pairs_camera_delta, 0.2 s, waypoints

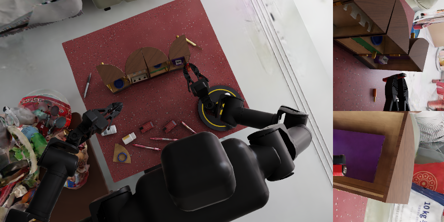R 102 -207 1254, -42 -83 36, 87 -49 -12, 19. L -196 -21 1106, 64 -55 55, 69 71 -9, 0. Camera 1349, 0 -13 -99

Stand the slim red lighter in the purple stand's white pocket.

R: position x=-10 y=+0 z=+0 rotation rx=+2.1 ry=-3.4 rz=+3.9 grip=-17 | L: position x=+1 y=+1 z=+1 rotation rx=+0.1 ry=+0.2 rz=+0.5
